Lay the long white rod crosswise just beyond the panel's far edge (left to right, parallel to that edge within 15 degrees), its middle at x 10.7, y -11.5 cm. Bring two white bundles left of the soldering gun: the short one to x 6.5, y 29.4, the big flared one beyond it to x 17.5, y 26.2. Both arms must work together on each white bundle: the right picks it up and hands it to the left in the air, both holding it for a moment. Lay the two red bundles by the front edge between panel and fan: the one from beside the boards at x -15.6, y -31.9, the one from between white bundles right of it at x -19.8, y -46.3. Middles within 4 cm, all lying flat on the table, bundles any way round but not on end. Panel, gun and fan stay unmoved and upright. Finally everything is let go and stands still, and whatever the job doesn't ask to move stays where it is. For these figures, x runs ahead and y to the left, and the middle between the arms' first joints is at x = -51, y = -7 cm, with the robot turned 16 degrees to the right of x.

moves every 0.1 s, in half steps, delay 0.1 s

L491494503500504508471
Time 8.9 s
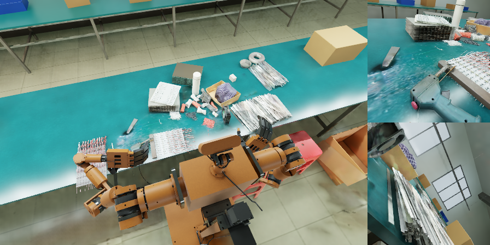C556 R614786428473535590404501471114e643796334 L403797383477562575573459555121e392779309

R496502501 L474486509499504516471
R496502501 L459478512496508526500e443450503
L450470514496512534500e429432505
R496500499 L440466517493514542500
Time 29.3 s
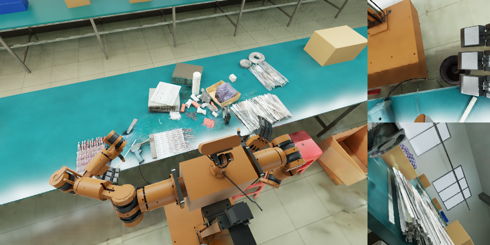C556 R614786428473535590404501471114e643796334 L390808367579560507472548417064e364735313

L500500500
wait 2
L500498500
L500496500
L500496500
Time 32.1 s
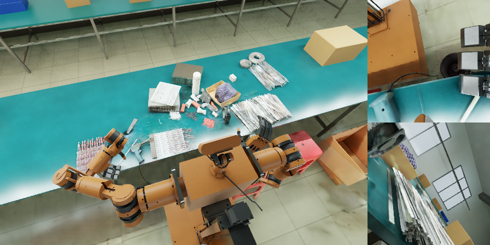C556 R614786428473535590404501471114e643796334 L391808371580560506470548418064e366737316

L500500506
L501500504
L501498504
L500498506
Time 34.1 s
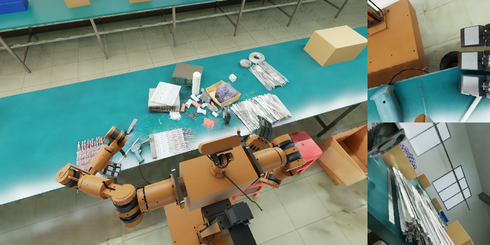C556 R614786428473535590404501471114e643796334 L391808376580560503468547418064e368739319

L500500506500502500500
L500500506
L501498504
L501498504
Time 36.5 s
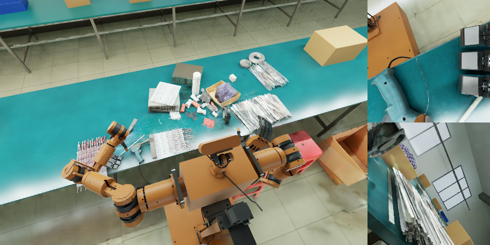C556 R614786428473535590404501471114e643796334 L391809388579560491456547423064e372741325

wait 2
L501496498
L501492498
L498494514501510498500
L496498528501520498500
L501500532500526500500
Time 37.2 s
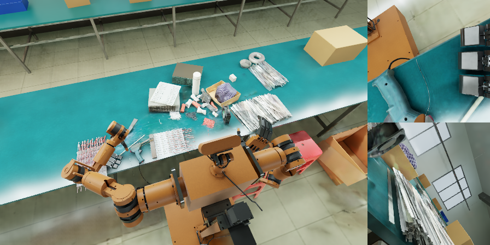C556 R614786428473535590404501471114e643796334 L391808390579559487453547426064e372741326

L508500530500532500500e509514505
L509498526502526501500e508518502
L509500519502520501500
L505504510500512500500
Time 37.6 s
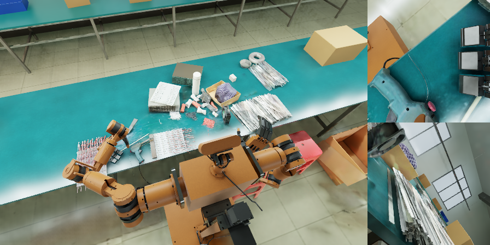C556 R614786428473535590404501471114e643796334 L392808396575560472439548437064e373742327

L501506503
hold
hold
hold
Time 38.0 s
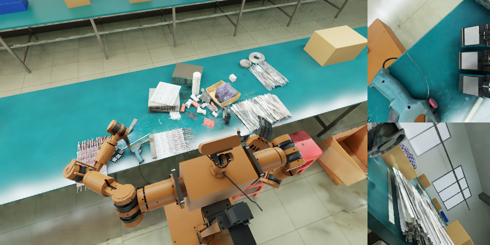C556 R614786428473535590404501471114e643796334 L392808397574559470437548439064e373742327

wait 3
L500500508500516500500
L497500516500532500500
L505498525502534501500
L515500526500534500500e508514502
L520500523500528500500e511518505
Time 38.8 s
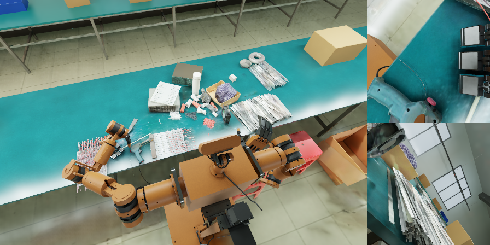C556 R614786428473535590404501471114e643796334 L393808400565560453425547454064e372742326

L519502519501520498500
L510504509501510498500
L503504503
L502504501
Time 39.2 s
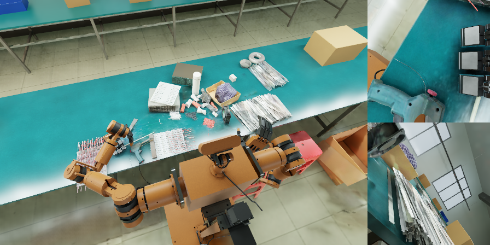C556 R614786428473535590404501471114e643796334 L395808403559559445419547464064e374744327

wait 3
L502496501
L502492501502500501500
L512494510502506501500
L521498521500514500500
L530500526500512500500
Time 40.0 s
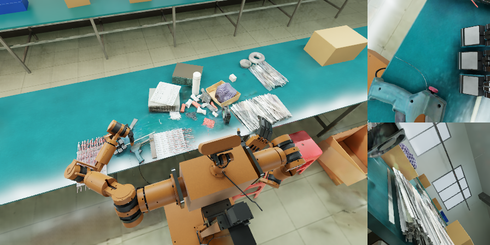C556 R614786428473535590404501471114e643796334 L397808405558560444419548467064e375744328

L533500527500506500500e527518527
L534500525e531520528
L536500526
L530500520500502500500
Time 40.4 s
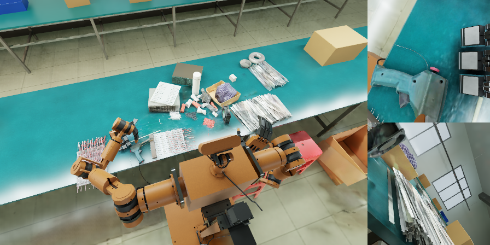C556 R614786428473535590404501471114e643796334 L404808410555560441417547471064e380746333

L524500516
L512504508
L503504503
hold
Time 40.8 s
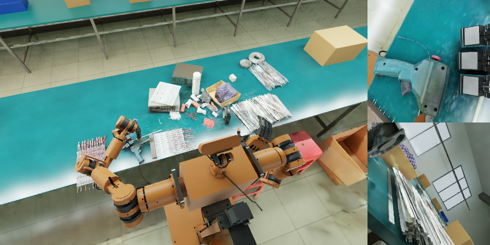C556 R614786428473535590404501471114e643796334 L408808413554560441417548471064e383748336

Le505512497
Le505512497
hold
hold
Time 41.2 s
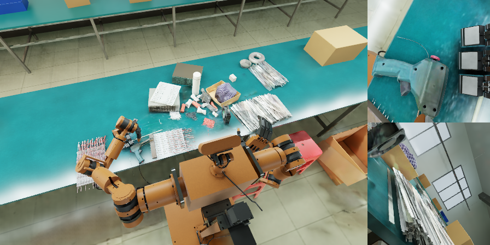C556 R614786428473535590404501471114e643796334 L408809413554560441417547472064e383749336

hold
L500498500
L500496500
L509498511500510500500
L519498520500518500500
L528498525502510501500
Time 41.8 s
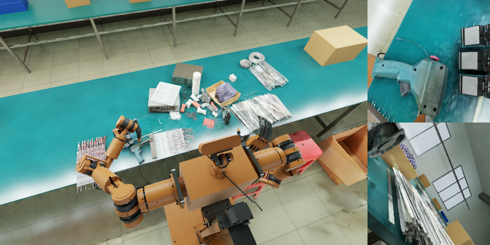C556 R614786428473535590404501471114e643796334 L408809414551560438415547475064e384749337

L534500525500504500500
L535500523
L537500522500498500500e538514524
L532498518e536516519
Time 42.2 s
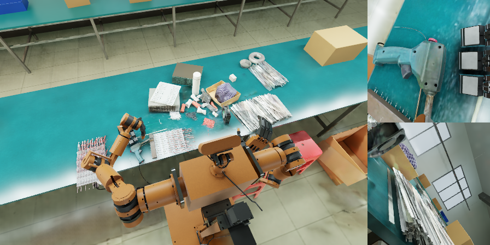C556 R614786428473535590404501471114e643796334 L416808420549560437415547478064e390749342

L525498514
L512502508
L501506503
L500504500
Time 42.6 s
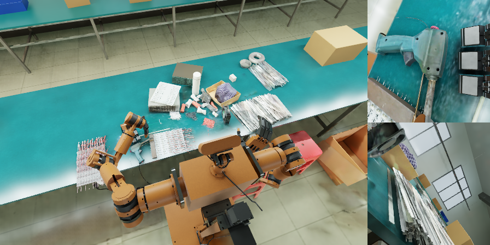C556 R614786428473535590404501471114e643796334 L420809422549560437415547478064e394751345

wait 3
L500498500
L498496499
L494496506500512500500
L491498514500526500500
L515500519501522498500
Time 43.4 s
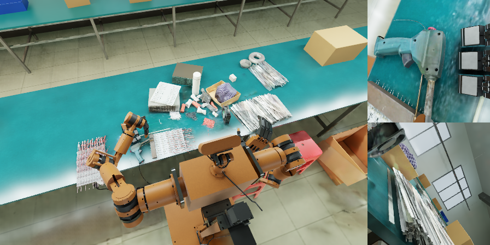C556 R614786428473535590404501471114e643796334 L420809423544560433413547484064e395751345

L536500519501514498500
L544498520502510501500
L548498519502510501500e536512518
L538500514500508500500e531512514
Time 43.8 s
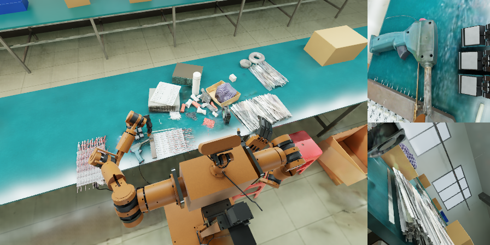C556 R614786428473535590404501471114e643796334 L426809427538560429412547493064e397751347

L532500510501508498500
L517502505
L506504502
hold
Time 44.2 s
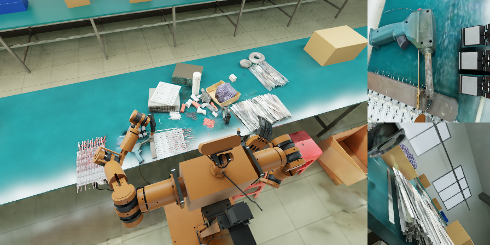C556 R614786428473535590404501471114e643796334 L431809429534560428412547497064e401752349

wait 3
R486490498495500496500 L491482495
R471482497492498493500 L480466490
R453472496486496490500 L484436491
R439464494481496486500 L487408496
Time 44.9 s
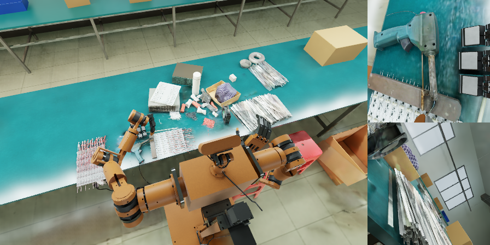C556 R610783428475541588404504471114e643795332 L430804427535560428412548498064e400750349

R422462503476494482500 L517402499502490486540
R410466512473494479500 L544406501504480472540e514486517
R407480530472494477460 L566432502506476462513e524512512
R409492543472494477460 L585458503505470456500
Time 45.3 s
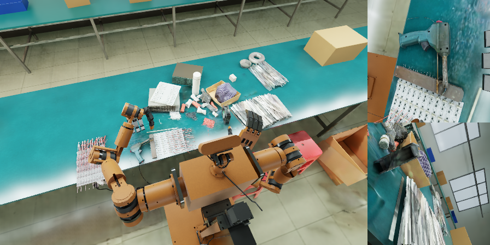C556 R592776430480560577407512466092e640795327 L434784428550556434421560490106e399745352

R415510557473494479477 L589468504504468453500
R423518566474494482470 L585468503503468451500
R425526573474494482500 L578468505501464450500
R427528574474496482500 L575468507499462449500
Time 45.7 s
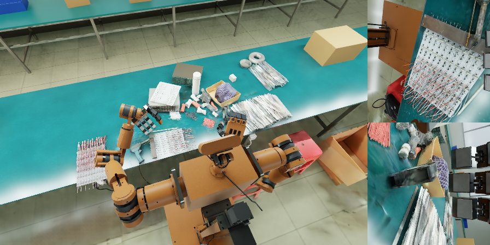C556 R575780442489578562411519460046e630796329 L453776429582533453452584476106e405752352

R425526573474496482500 L569468507496460446500
R425528573474494482500 L563470507492458445500
R427528574476494482500 L550472507488454444500
R427526574476496484500 L540474506484452443500
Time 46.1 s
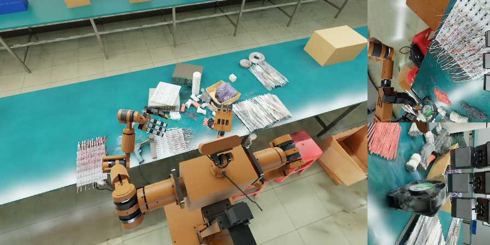C556 R560786458500589546415524453046e615795337 L467769432598494483500594465106e413762349

R427526574474496482500 L528472504478450443500
R427526574474494482500e433478569 L518470503476448442500
R434522565479496485500e444478573 L506472500471448445500e554536481
R440520559481496488500 L493474496467448446500e552524487
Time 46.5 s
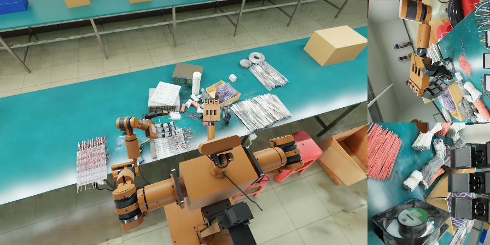C556 R547792472512595530419527447046e601792347 L472763433588458520547579462106e424771345

R451514550485498489500 L485482487463450449500
R457510539488498492500 L480492483459452450500
R470508528489498495500e487486548 L477506474455454455500
R481506521493498496500e501492544 L475514467453454456500e540506493
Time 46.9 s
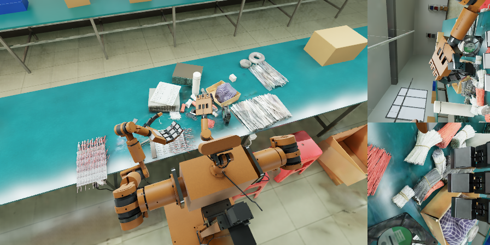C556 R536796483520596518423527442046e590786359 L468759431544443569589537474106e438776343

R488502511 L476522457451458462500e525506493
R499500504 L480526450452464466500
L482528449454468471500
Re515504519 L487528448460474475500e493510489
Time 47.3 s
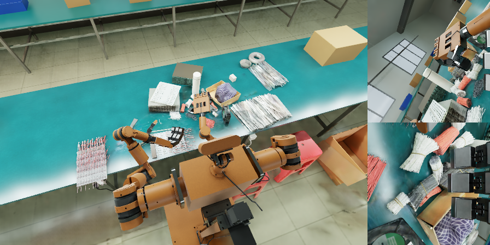C556 R533796485521596516424527441046e590785364 L462764422503467594600505498106e446776342

Re520506525 L491524455468480482500e467516484
L492520460475484486500
L492514472480488490500
L498510480486494491500e483506495
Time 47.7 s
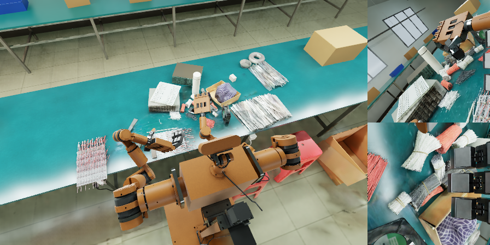C556 R534797485521597515424526441046e592786366 L460769414486490598599494514106e445778340

Re515502519 L499504491495498496500
Re513502519
hold
hold
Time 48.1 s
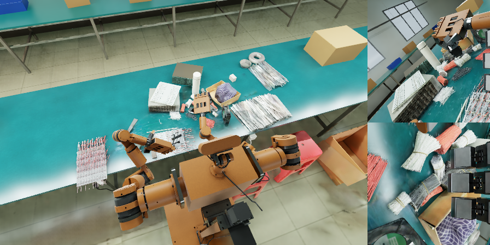C556 R533797485521597516424526441046e593786367 L459770411482497598598491517106e443779339

hold
R512512510497504501500
R523522520496506501500
R534536525496508499500
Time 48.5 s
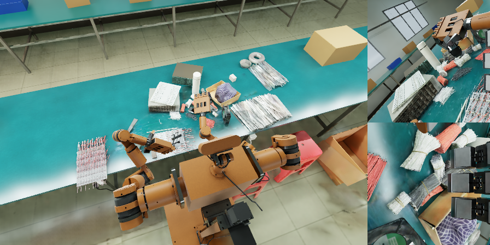C556 R534798486521597515423526442046e593786369 L459770411482497598598491517106e443779339

R541550529496508499500e521498534
R529554522498506499500e519498533
R517556512
R509544505
